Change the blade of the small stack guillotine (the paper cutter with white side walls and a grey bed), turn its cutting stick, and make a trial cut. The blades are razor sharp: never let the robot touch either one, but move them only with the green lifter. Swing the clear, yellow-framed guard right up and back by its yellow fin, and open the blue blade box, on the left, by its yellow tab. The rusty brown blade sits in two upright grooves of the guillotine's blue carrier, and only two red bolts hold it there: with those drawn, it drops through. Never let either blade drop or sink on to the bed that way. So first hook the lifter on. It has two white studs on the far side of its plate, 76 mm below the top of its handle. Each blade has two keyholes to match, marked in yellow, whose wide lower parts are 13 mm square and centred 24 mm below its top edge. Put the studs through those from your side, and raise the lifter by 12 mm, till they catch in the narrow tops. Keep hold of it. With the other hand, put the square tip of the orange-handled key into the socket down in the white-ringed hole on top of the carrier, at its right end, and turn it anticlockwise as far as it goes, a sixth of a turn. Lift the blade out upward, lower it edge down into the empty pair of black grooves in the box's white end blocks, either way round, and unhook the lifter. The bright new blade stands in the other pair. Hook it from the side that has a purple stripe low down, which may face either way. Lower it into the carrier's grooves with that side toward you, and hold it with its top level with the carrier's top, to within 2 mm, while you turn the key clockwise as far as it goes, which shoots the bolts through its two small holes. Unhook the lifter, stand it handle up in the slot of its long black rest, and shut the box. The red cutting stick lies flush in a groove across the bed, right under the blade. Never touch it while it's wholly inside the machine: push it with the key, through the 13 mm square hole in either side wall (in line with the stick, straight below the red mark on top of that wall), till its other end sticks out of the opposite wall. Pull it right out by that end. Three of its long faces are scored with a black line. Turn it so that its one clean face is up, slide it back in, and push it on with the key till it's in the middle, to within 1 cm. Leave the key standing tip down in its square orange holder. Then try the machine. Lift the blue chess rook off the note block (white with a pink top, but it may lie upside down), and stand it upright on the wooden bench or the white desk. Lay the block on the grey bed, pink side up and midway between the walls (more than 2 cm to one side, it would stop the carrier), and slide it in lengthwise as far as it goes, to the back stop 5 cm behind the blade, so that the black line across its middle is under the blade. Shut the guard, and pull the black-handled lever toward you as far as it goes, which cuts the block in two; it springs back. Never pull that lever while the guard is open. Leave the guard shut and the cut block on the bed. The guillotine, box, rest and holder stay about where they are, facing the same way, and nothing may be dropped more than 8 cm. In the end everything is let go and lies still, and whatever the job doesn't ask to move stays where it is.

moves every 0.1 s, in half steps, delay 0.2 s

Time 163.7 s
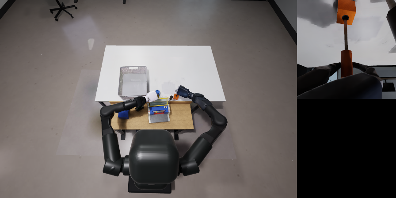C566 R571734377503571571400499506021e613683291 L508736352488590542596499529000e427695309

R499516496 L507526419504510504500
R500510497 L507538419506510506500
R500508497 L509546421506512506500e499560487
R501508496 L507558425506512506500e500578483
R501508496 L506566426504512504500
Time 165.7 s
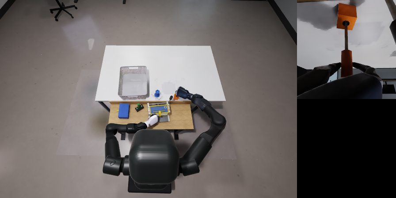C566 R571738376504572570400500506021e612684292 L511777326492563577599500511000e425739287

L497498494
L499494487
L501492482
L503496480
L501498482
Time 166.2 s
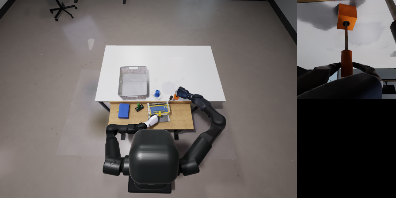C566 R572738376504572570400500506021e612684292 L511776325490562578599501512000e426740286

L501498482e499514484
L501498482e499514484
L501500482
L503500486
L503500492
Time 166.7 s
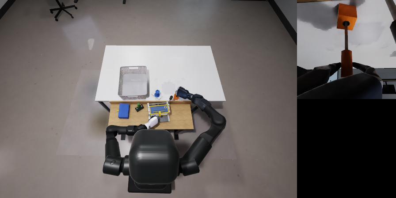C566 R572738376504571570400499506021e612684292 L511775321490562578599500513000e425742284

L501502496
hold
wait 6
R499514501 L494470497
R499528501 L490440496
R499528501 L493438499
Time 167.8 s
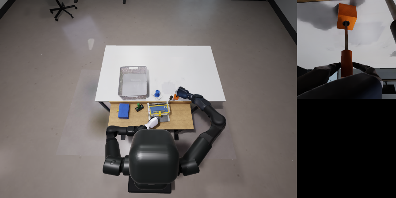C566 R571738376503571570400499505021e611684292 L511774319489563577599501513000e425741284

R499530499 L487436516499498487540
R499530499 L480434523493496479540
R499526499 L477440525496494479540
R499518499499500499535 L487456544497492489533
R500510497499500499535 L497470562494492497521
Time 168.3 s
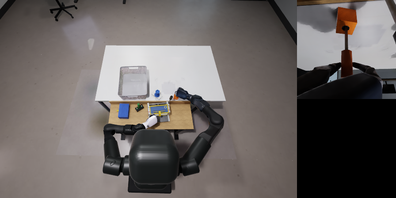C566 R571743377503571570400499506023e610687293 L508759322495567574598491515050e422736288

R500506497499498499523 L501468572496490499508
R501506499499500499506 L510472575497490503500e527476533
R501506499 L520480574494492506500e539478534
R501506499 L524484572494492506500
R501486487 L525480574494490503500
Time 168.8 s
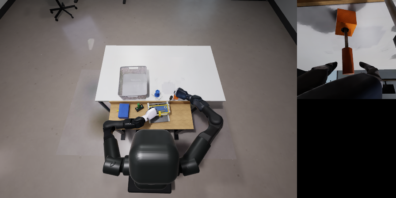C566 R571743377503571570400499505045e611687293 L508756336488571570597494523062e424730293

R503466477 L528478574492490503500
R504452473 L531476571492490503500
R510448482497508503524 L532472569493488499500
R506454486493512507524 L535472569490488493500
R499458487493512510513 L532472567489488491500
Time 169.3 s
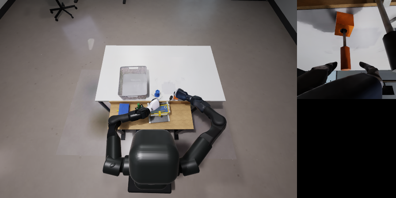C566 R570738372504574567400498508061e613683290 L514753355478577561594499534062e437724302

R494466491490514513505 L527472569489484489500
R493476493484518516500 L525474574490482484500
R493482496487516513500 L521478561492484486500
R489482494487514513500 L520482559489482494500
R489482491482516516500 L520482568486480503500
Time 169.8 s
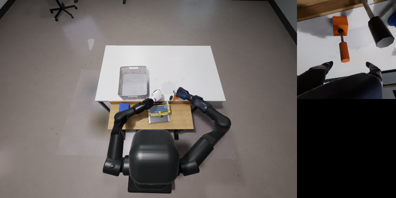C566 R568733370503581558403488522067e615679288 L518749371477584549587496548062e450717307

R490482493484514513500 L522478559490484504500
R489476491482514513500 L520476531497494500500
R486474486476516515500 L514484509
R483468483474516517500 L507492501
R483466483473514518500 L504496501
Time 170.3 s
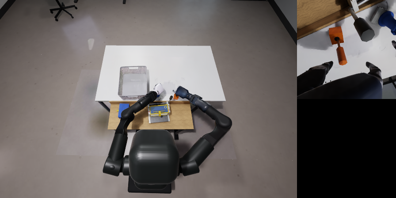C566 R565730368499590543409481538067e615676288 L521747380471586542583501555062e461710309

R485464479472510517500 L504496501
R487464482476508513500e494464500 L503496500
R493468487483506508500e494466500 L503496500e496486504
R496470490487502504500 Le496486504
R497474492490500504500 L496494507
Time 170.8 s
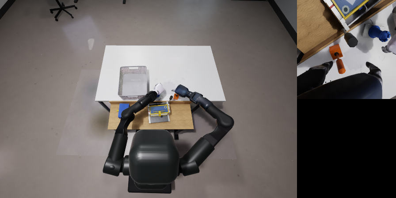C566 R561725362489597520416480551067e614671288 L522748379473587540584501555062e461710309

R500480492490500504500 L496496504
R500484492490502504500
R500486492493502504500
R499486490493500504500
R500488492492500503500
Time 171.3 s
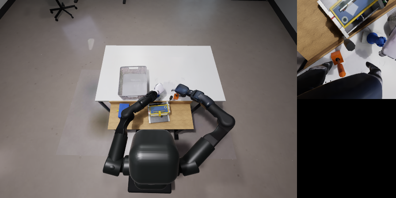C566 R559721360485598511418481553067e614668288 L522747380472587542583500555062e461709309

R503490497
R503492500
R501496499
R501496499
R501496499
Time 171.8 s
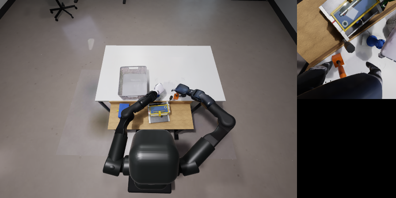C566 R559719359484598507418482554067e614667288 L522747380472587541583500555062e461709309

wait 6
L499520501
L499540501
L494554500500498503500
L497558497
L501540496
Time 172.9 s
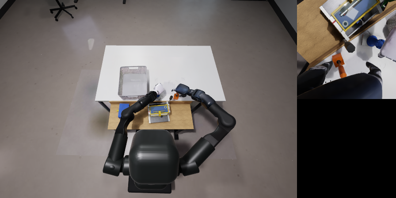C566 R559719359484598507418482554067e614667288 L521752381472586542583499555062e461710309

L501520496499500501460
L500508497500500500460
L500504497501500501460
L499506499501500501465
L499506499500500500465
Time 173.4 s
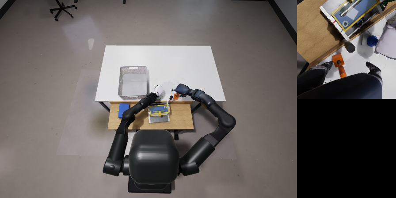C566 R559719359484598507418482554067e614667288 L522755380472586542583499556040e462712308

L499506499499500501465
L499490499
L499474499
L501462499
L501454501
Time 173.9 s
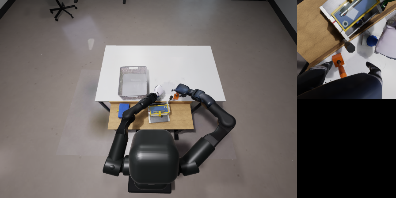C566 R559719359484598507418482554067e614667288 L521755380471586542583501556040e462712308

L501468501
L500484503
L500494500
L500496500
L500496500
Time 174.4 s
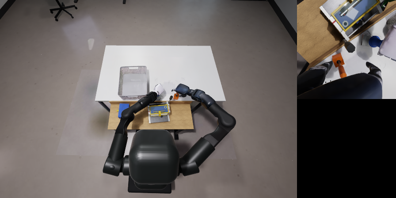C566 R559719359484598507418482554067e614667288 L521750380472586542583500556040e461710309

L500496500
L500496500
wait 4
L494498472500506497490
L489494441500512494490
L480500429500514492490
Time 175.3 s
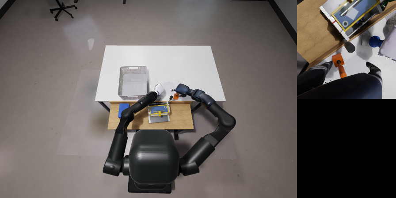C566 R559719359484598507418482554067e614667288 L522748378473586543584500554040e457711309

L468496436501510493490
L461484440503508492490
L461476443504506490490
L453476448506502492490
L449478449506500494490
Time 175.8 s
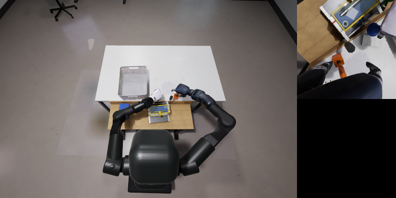C566 R559719359484598507418482554067e614667288 L515742361484586548589492544040e439716306

L446478452506500494490
L441484457507498496490
L434492459508494497490
L434496459508494500490
L434512462506492503490
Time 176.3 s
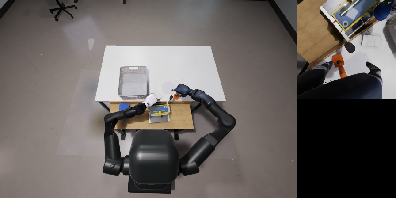C566 R559719359484598507418482554067e614667288 L502737349486583553589487544040e424719300

L432524466504490504490e452536455
L434532467504488504490e456544450
L441548469500488506490
L445560470497488506490
L448562473497488506490
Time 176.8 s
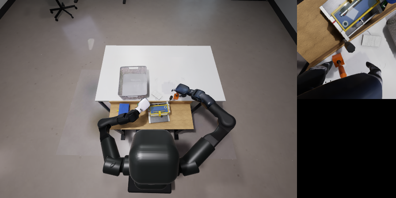C566 R559719359484598507418482554067e614667288 L487743342478580556586488550040e413726291

L456568470496488507490
L463572469493488507490e493554445
L470574467491490506490e497558443
L477576463490490501490
L483578460490490501490
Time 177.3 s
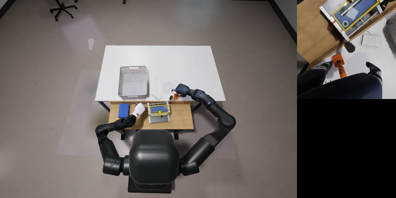C566 R559719359484598507418482554067e614667288 L478756337469580552581494558040e409734282

L487574462490490501490
L496572459490490499490
L499570459490490496490e519554439
L502556470492494497490e519546448
L501540482494498497490
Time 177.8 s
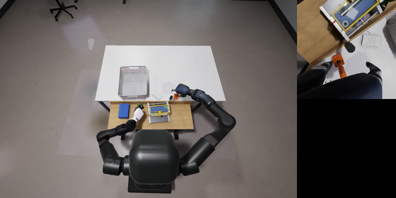C566 R559719359484598507418482554067e614667288 L474773328464583543576500565040e410743271

L503526494
L501522499
L503516497500498500528
L503510497500500500528e509512489
L501510496499500501519
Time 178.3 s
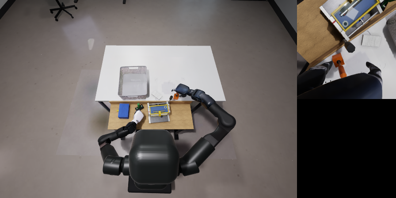C566 R559719359484598507418482554067e614667288 L475777327464583542576499565041e411748265

L500504497500498500505
hold
L501504499
hold
L501468501
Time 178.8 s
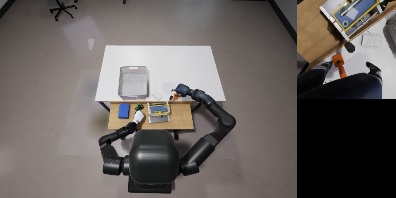C566 R559719359484598507418482554067e614667288 L475778327464583542576500565058e412748265

L501434504
L515420544503502494516
L524424581507500493516
L532438584507502496509
L548450565506508497500
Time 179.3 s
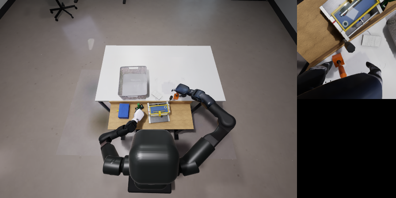C566 R559719359484598507418482554067e614667288 L476768332465585541575499566071e414745272

L554456557506510500500
L538470535503506500500
L544476530503510503500
L556480531500516508500
L569476538501520510500
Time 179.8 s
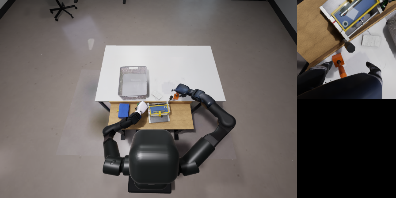C566 R559719359484598507418482554067e614667288 L485760344467583544578498562072e422739285

L549476527503514506500
L549486527499514507500
L559498531494520514500
L565494537496520516500
L566494541491516511500
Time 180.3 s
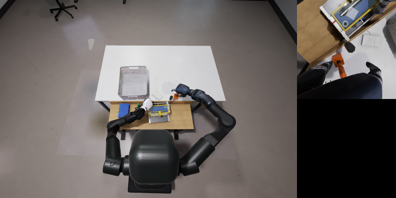C566 R559719359484598507418482554067e614667288 L498759351466582547586507550072e432733294

L565502545486512508500e562432554
L563504550487508507500e569426553
L558500558490496499500
L559502557487484490500
L551506540489484489500
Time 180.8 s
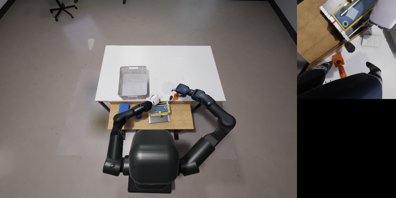C566 R559719359484598507418482554067e614667288 L512761362464585540589517543072e447722304

L547506530493480484500
L542508528496478482500e554486500
L534508520497482486500e542486500
L524504518500482492500
L523504517501480490500
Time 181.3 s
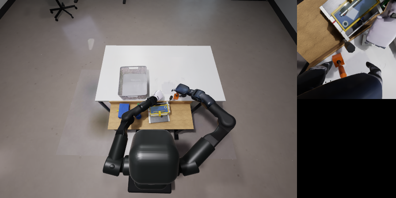C566 R559719359484598507418482554067e614667288 L522765370469591528582511556072e462718305

L523506511501482490500
L518504507500486492500
L514504509501486493500
L513506510503484492500
L514506509504484493500
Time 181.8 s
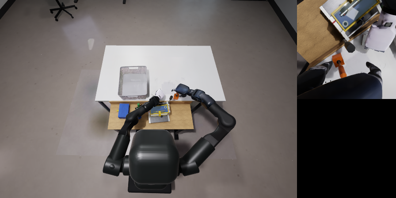C566 R559719359484598507418482554067e614667288 L525767373472593523572504569072e470719304

L514506506504484493500
L513506504503488494500
L507504501
hold
hold
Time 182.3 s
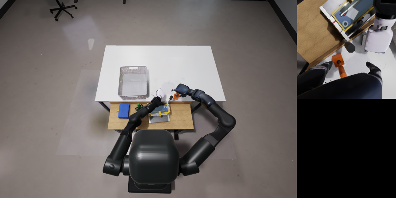C566 R559719359484598507418482554067e614667288 L528768374473594523565500576072e474719302

hold
L499508501500500500500
L500518500
L500526497
L503526497
L503526497
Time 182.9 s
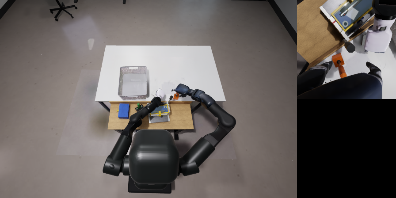C566 R559719359484598507418482554067e614667288 L527770375474594523564499577072e476719301

L503524497497504500500
L501516496497504500460
L500506497500500500460
L501504496500500500460
L500504497500500500460
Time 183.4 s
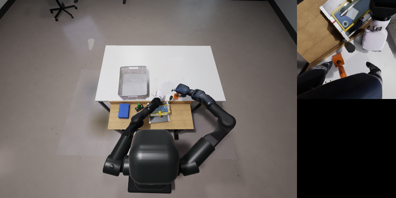C566 R559719359484598507418482554067e614667288 L527774375474594523565500576052e478720300

L500504497499500499460
L500504497497500500460
L499484499
L499462501
L499448504
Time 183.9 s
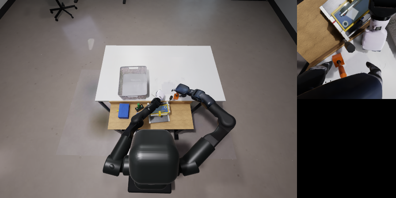C566 R559719359484598507418482554068e614667288 L528774374473594522566501576052e477720301

L497444508503498497490
L499458510
L500478508
L499492504
L499492504
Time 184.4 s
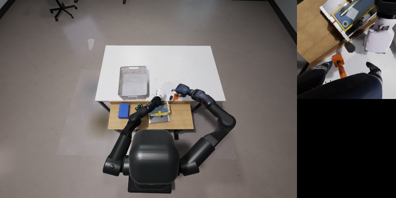C566 R559719359484598507418482554068e614667288 L528766374474594523566500575052e473719302

L499492504
L499492504
L500494503
L501496501
hold
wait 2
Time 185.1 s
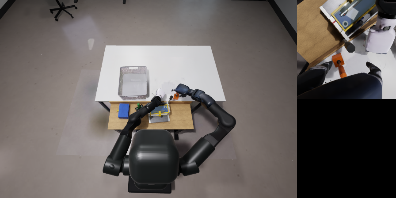C566 R559719359484598507418482554068e613667288 L528765374474594523565500576052e471719303

hold
R480500494487502510506 L501496493510514501490
R459498487476504518506 L501494487521528501490
R452500486473504521505 L494494480527532501490
R448498484474502523500 L487500476525530503490
R451498481474500523500 L487494473525530503490
R453500479473500524500 L486490469527528504490
R452502474472496523500e491538517 L483486466528528503490
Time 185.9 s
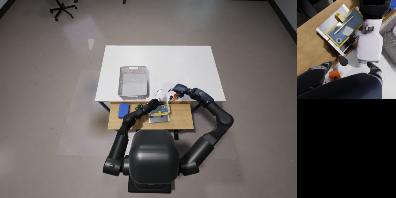C566 R548717354462591485425479563070e611669291 L528760370484585551583484554052e458724302

R448504470472492520500e491546517 L485486462528528503490
R444512460469488520500 L483484460528526503490e438528480
R444518452469484517500 L483484458528526503490e442528479
R462510470484488510500 L489498469514516503490
R459504470487484504500e486534514 L486500469513516504490
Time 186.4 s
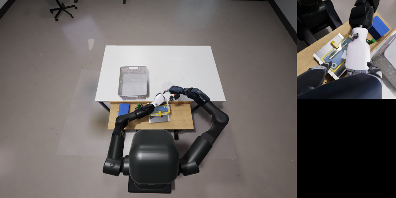C566 R537715347450578463424481562070e608675294 L526754363495569572592475530052e445728301

R448500456482478504500e480540520 L487490462521522504490
R455510460482482504500 L490492465517518503490
R455518457482482496500 L485494462517516503490e460516480
R448506450483478489500 L486486452524522501490e456518476
R453500459487482490500e469518523 L486496460516518501490
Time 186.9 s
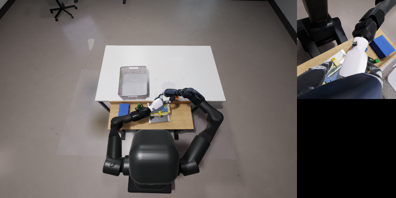C566 R528715338456571445416488552070e603680299 L523749354507555583596474510052e434730297

R452490466487486484500e465510524 L480498458518518504490
R455502463480492474500 L482488445527524504490
R468506470487492482500 L478486432527526504490
R477492486499492496500 L472488432527526504490
R490496496 L473486431530526504490e445510464
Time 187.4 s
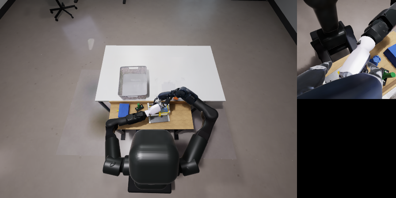C566 R519715330471570434411506546070e598680302 L520746343520539590596476489052e425731293

R496500499 L472488429530524504490e448512462
Re500516500 L473494433525520506490
Re500518500 L478496443523518506490
R499504499 L483494455517514503490
R501508499 L489498472508508503490e483512477
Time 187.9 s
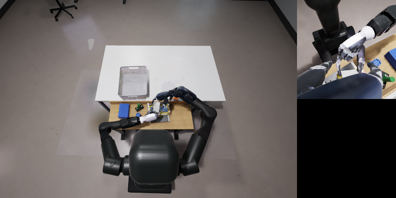C566 R518713330471570435410505544070e596679304 L514741327538515591592486463052e413731287

L492500475508508503490e486516477
L493500476510506501490
L492500477510506501490
L493500479508506503490
L494500480507506501490
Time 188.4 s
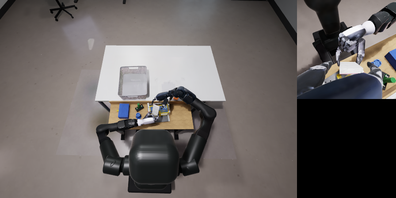C566 R518714330472570434411506544070e596680304 L512739322543508590590491458052e409732284

L496498482507506501490
Re501512499 L496500482507506501490
Re501514499 L496498482507506501490e493512482
R500504497 L497500486e496516482
R500504497 L497504492
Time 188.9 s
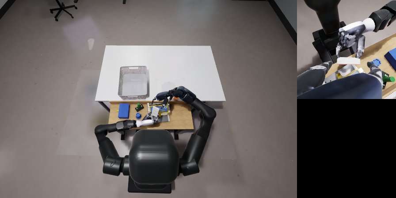C566 R518714330471570434411505544070e596681304 L511737319547502588588494453052e407732282

L500506494
L500506494
L501506496
L501504496
L500504497
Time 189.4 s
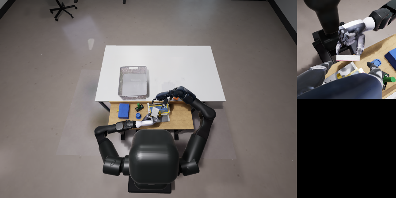C566 R518714330471570434411506545070e596682304 L511738318547502588588494453052e407733281

hold
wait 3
R499508496501502501500
R496516490
R496520487501504501500
R497518489
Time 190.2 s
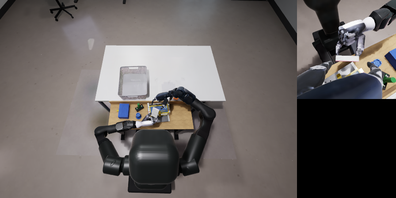C566 R517716329471570434411505544071e596683304 L511738318547503588588495453052e407733280

R500514489
R501510496
R501510496
R500510497
R499512493
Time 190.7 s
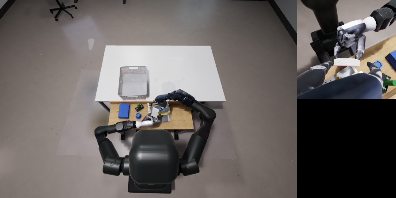C566 R516718326470570435411504545071e597685303 L511738318547503588588495453052e407733280

R500510494501504501500
R503506497501502501460
R504504501500502500460
R503502503500502500460
R503500503500502500460
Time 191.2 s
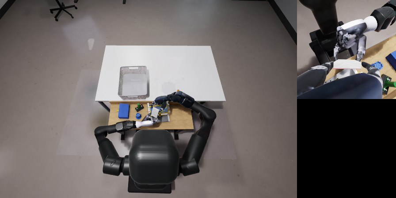C566 R516720325470570435411504546052e598686302 L511738318547503588588495453052e407733280

R501500504500502500460
R501500504500502500460
hold
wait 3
L500500500500500500526
L500500500500500500526
